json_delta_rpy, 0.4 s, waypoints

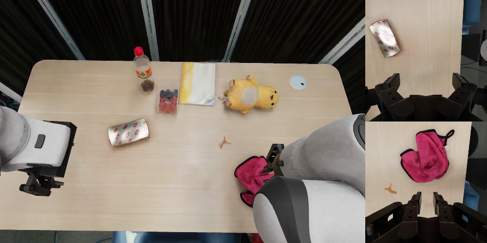R 328 -245 238, 0 1 -100, -100 -1 0, 21. L 331 256 305, -1 2 -100, -100 2 1, 85. Camera 253 -19 788, 37 1 -93, 3 -100 1

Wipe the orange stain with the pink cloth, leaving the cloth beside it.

{"right": {"position": {"x": 1.6, "y": -1.3, "z": -88.1}, "rotation": {"roll": -0.7, "pitch": -0.3, "yaw": 3.2}, "grip": 0.00}}
